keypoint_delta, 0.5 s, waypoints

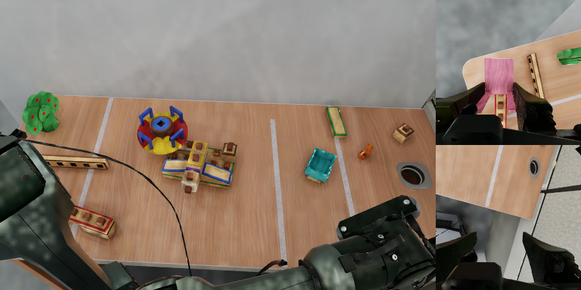R 298 569 152, 46 88 11, 85 -47 23, 85. L -437 618 350, -25 97 7, 31 1 95, 51. Camera 712, 0 81 58, 100 0 0

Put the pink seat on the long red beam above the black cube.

R500500500496502499504497501 L502503500486499459511500537
